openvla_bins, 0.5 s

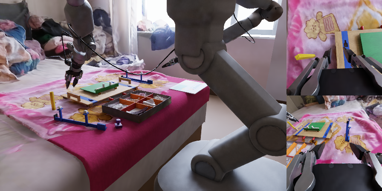R 141 -187 1473, -80 37 47, 42 -20 88, 80. L -402 -50 1262, -39 71 58, 61 -27 74, 37. Camera 466, 0 -94 -33

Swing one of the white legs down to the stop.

80 87 105 155 128 152 204 128 128 128 128 128 128 92
